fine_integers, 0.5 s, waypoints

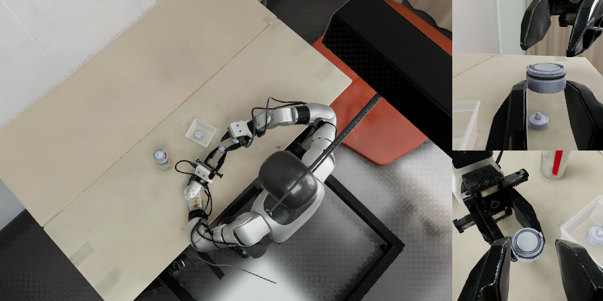R 266 -7 124, 29 80 -53, 94 -35 -1, 31. L 265 13 92, 22 -95 20, -97 -23 1, 25. Camera -24 255 1392, 21 -19 -96, -67 -74 0
26571,-701,12444,-19281,-13401,-10615,3143,26462,1347,9157,12142,-9477,14699,2540

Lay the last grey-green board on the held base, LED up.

25595,-7945,10992,-19858,-12635,-10939,1844,26474,1368,9165,12151,-9469,14696,0
